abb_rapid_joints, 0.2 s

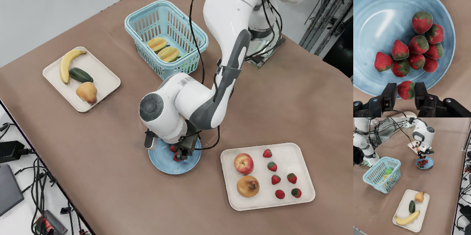R joints 19 34 -6 -99 17 118 58, 572 187 60, -28 14 -95, -78 -61 14, 27. Camera 839 410 966, -31 -34 -89, -74 67 0
MoveAbsJ [18.8,34.3,-6.3,-98.8,16.8,117.9,57.7], vmax, fine, tool0;
g_MoveTo 26.9;

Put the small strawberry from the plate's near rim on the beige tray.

MoveAbsJ [18.6,34.0,-6.2,-99.1,16.8,117.4,57.6], vmax, fine, tool0;
g_MoveTo 0.2;
